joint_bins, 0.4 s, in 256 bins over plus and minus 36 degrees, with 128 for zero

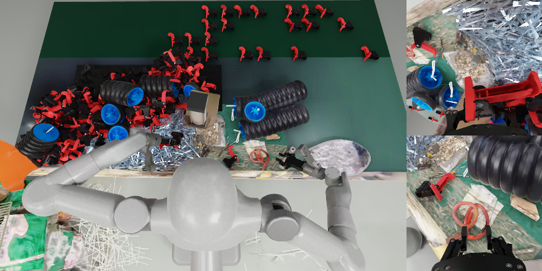R joints -49 57 23 -87 40 -6 60, 273 -387 132, 47 68 -56, 75 -64 -15, 27. L joints -99 75 116 -126 52 -39 -24, 331 158 240, 23 -46 -86, 36 86 -37, 31. Camera 31 0 1281, 30 2 -95, 1 -100 -1

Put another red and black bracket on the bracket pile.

128 128 128 128 128 128 128 100 140 102 108 185 188 117 184 0
